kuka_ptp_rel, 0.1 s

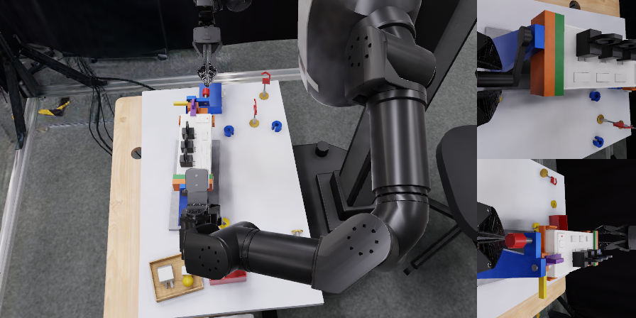R joints 11 -44 8 -100 -17 -6 68, 317 -157 226, 9 90 -43, 100 -9 0, 0. L joints -34 73 -59 -99 23 -1 -57, 350 236 205, -6 -64 -76, -99 10 0, 22. Camera 312 724 1192, -5 -53 -85, -99 10 0

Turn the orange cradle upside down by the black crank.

R: PTP_REL {A1 0.00, A2 0.01, A3 0.03, A4 -0.09, A5 0.00, A6 0.08, A7 -0.04}
L: PTP_REL {A1 -0.01, A2 -0.05, A3 0.03, A4 -0.07, A5 0.16, A6 0.18, A7 -0.01}
L: GRIP(2.3)
